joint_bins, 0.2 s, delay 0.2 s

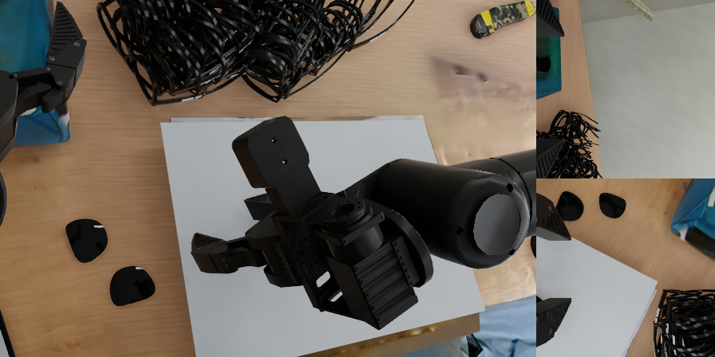R joints -75 -38 94 -136 -135 19 -79, 289 0 99, 29 19 -94, 52 -85 -1, 70. L joints 7 9 14 -155 14 70 -9, 482 239 240, 95 -13 -30, -14 -99 0, 108. Camera 153 196 759, 26 -34 -90, -10 -94 33

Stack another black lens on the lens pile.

125 148 135 139 129 111 123 165 128 128 128 128 128 128 128 255
